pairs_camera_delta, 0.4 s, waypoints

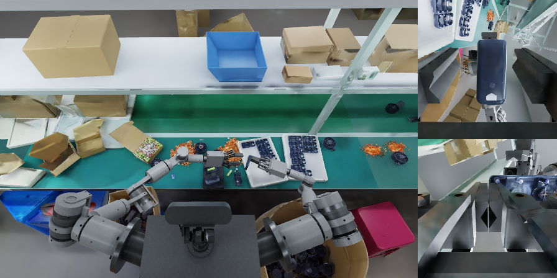R 256 117 1374, -93 -34 13, -32 59 -74, 1. L 182 119 1357, 97 4 23, 18 -74 -65, 56. Camera 1439, -1 -54 -84

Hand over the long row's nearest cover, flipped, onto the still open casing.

R: position x=+0 y=+0 z=+0 grip=-1 | L: position x=+39 y=+6 z=-9 rotation rx=+0.1 ry=+0.1 rz=+0.0 grip=+2
